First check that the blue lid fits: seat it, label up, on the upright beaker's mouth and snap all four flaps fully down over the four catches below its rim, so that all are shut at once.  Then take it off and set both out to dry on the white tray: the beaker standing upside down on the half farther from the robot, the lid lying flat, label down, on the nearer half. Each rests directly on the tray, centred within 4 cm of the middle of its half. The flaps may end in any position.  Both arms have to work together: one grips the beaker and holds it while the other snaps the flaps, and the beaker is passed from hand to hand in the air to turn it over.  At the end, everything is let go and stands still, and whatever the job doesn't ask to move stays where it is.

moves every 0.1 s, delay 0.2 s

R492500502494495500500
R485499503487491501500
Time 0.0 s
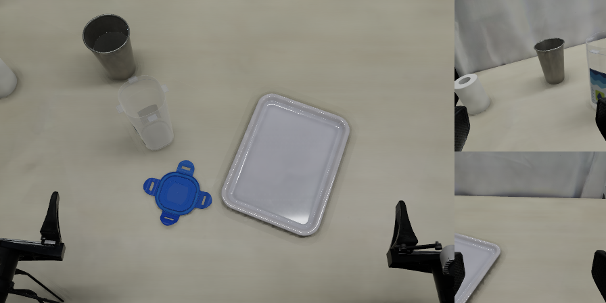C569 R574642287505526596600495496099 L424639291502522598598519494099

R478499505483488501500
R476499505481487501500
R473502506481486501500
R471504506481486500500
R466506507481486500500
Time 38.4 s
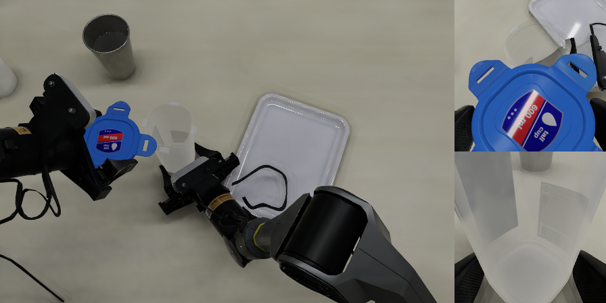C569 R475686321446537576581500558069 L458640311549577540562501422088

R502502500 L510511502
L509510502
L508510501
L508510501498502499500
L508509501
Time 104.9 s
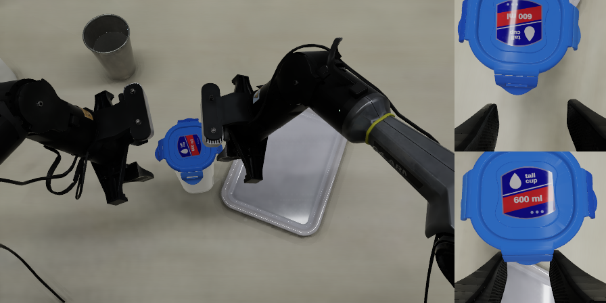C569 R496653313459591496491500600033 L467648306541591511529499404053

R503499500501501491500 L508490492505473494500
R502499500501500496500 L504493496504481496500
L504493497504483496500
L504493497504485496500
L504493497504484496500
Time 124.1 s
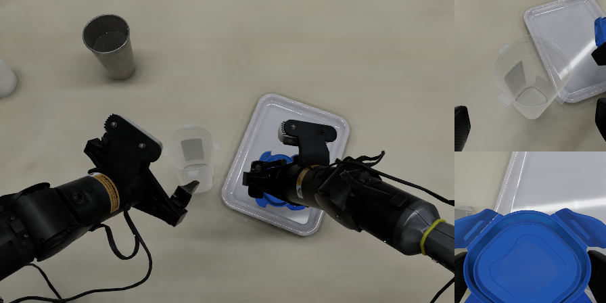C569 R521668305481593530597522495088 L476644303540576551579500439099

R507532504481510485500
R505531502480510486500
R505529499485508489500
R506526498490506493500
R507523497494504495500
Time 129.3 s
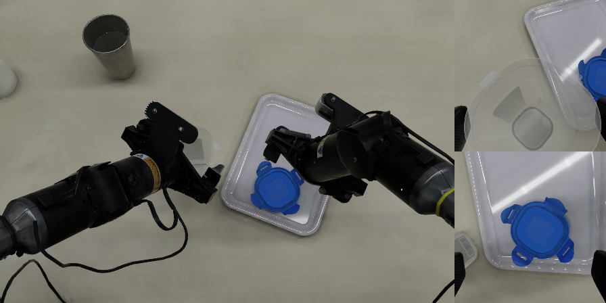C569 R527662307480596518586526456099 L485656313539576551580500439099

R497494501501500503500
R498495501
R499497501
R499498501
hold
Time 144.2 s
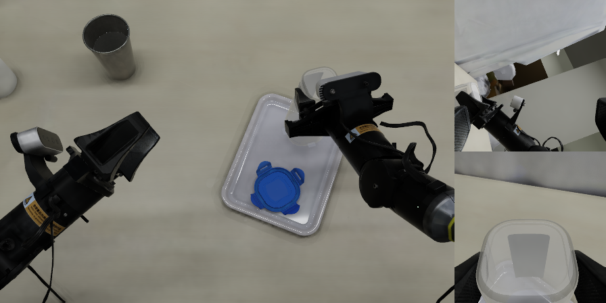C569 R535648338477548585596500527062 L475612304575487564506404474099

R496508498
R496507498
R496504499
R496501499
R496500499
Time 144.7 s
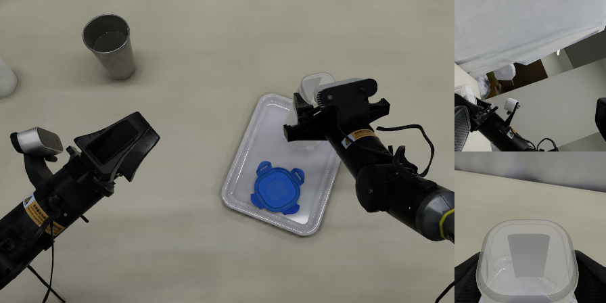C569 R535651337477548585596500527062 L475612304575487564506404474099

R496500499
R496500499
R497500499
R498500499
hold
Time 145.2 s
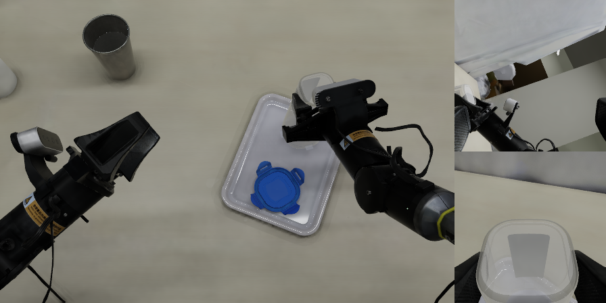C569 R535651337476547585596499528062 L475612304575487564506404474099

hold
hold
R500503499
R500506499
R500507499
R500508500
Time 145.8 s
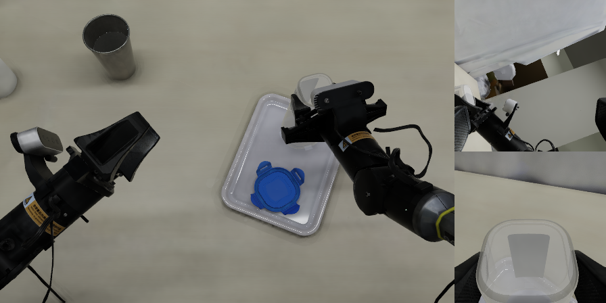C569 R534652337476547585596499528062 L475612304575487564506404474099

R500508500
R500507500
R500507499
R500508499
R500509498
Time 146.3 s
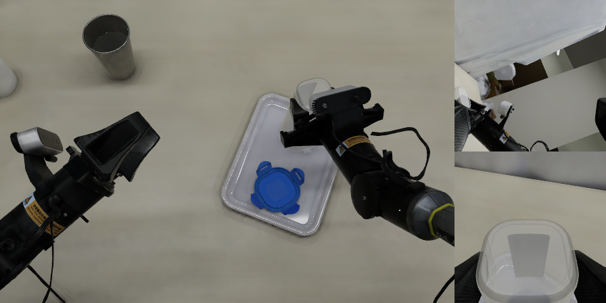C569 R534654337476546586596499528062 L475612304575487564506404474099

R500512497
R500500500500500500490
hold
hold
hold
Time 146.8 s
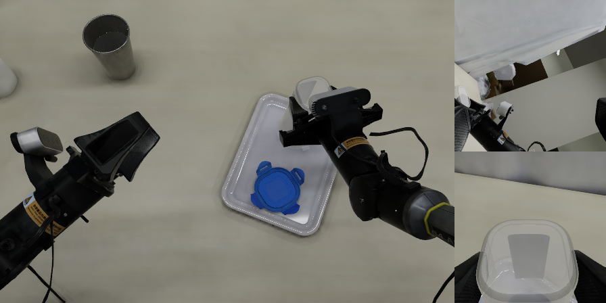C569 R534654338476543587596499528062 L475612304575487564506404474099

R500502499499500500539
R500502499499500500539
R500502499499500500527
R500501500499500500508
hold
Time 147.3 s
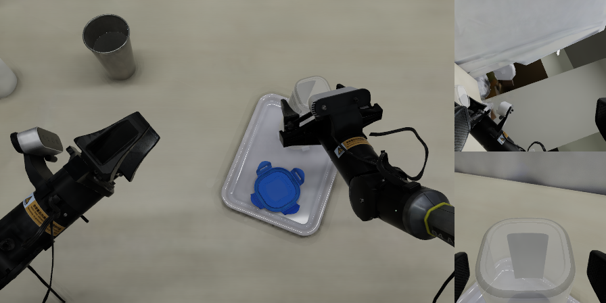C569 R534654338476544586596499528098 L475612304575487564506404474099

hold
hold
R505488487
R510478473
R513471463
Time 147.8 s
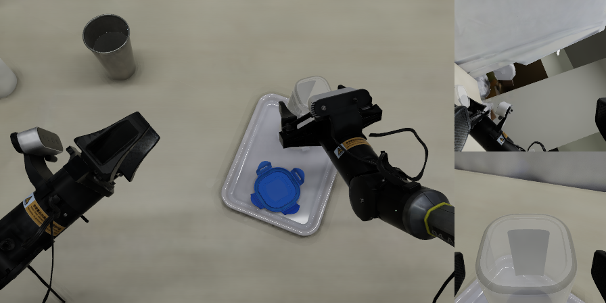C569 R534653335475544586596499528099 L475612304575487564506404474099

R514469460
R513470463
R511471466
R507483478
R504495488
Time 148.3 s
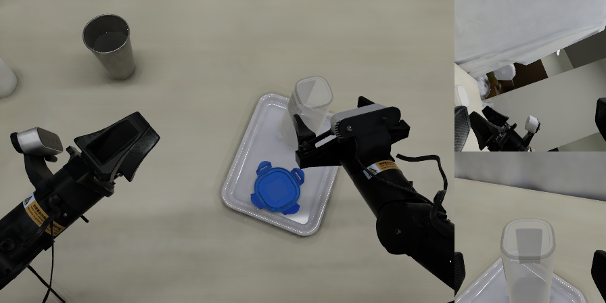C569 R538639322475542587596499528099 L475612304575487564506404474099

R501501495
R500502497
R500502497
R500502498
R500502498
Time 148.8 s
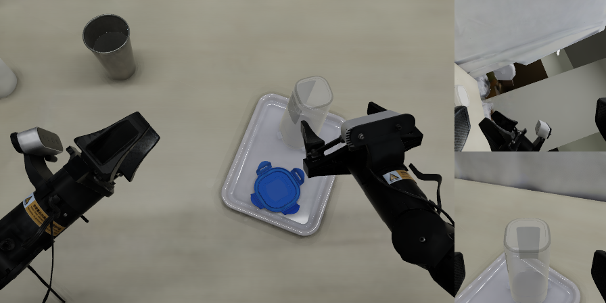C569 R539637320475543587596499528099 L475612304575487564506404474099

hold
hold
hold
hold
hold
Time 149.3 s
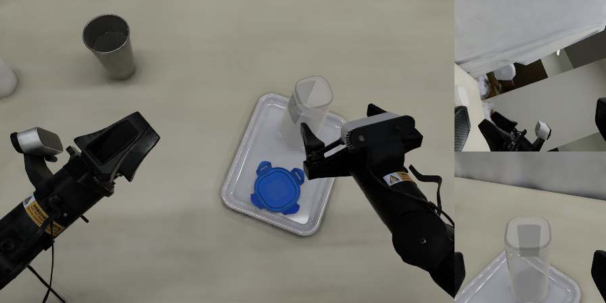C569 R539638319475544586596499528099 L475612304575487564506404474099

hold
hold
hold
hold
hold
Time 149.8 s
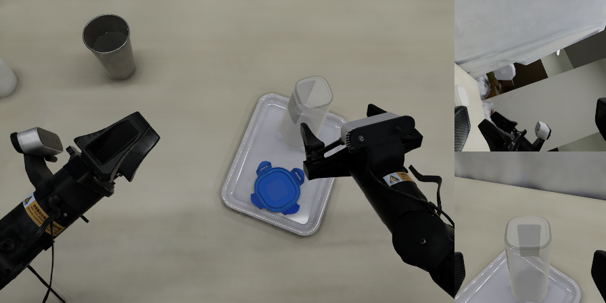C569 R539638319475544586596499528099 L475612304575487564506404474099

hold
hold
hold
hold
hold
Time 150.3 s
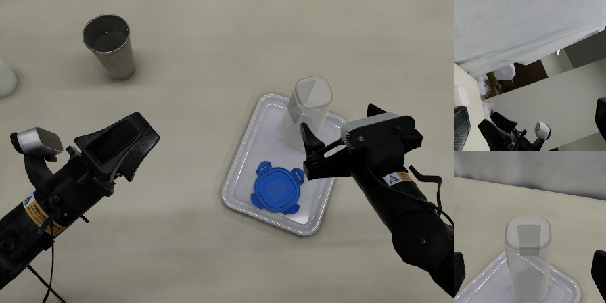C569 R539638319475544586596499528099 L475612304575487564506404474099

done
